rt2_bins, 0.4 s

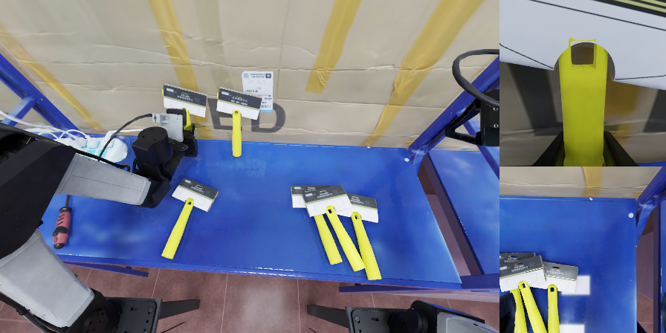R 278 -348 306, 49 1 -87, 1 -100 0, 98. L 467 204 86, 97 -9 -24, -9 -100 -1, 25. Camera 55 1 550, 52 3 -85, 3 -100 -1

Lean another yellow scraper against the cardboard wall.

0 128 128 128 128 128 128 0 129 126 121 129 133 128 201
